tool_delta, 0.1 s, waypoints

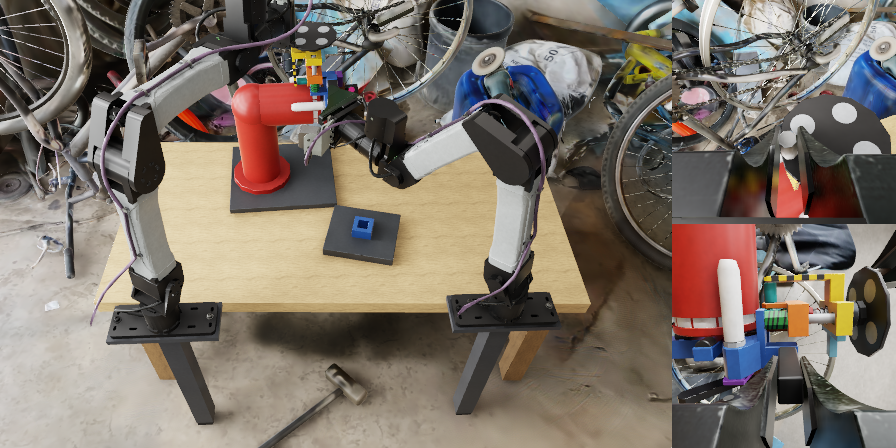R -7 695 964, -67 -7 74, 3 -100 -7, 19. L -88 574 1040, 35 11 93, 94 2 -35, 15. Camera 1402, 0 75 66, 100 0 0

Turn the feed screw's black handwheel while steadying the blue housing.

R504494498499501499481 L499504514483500504485
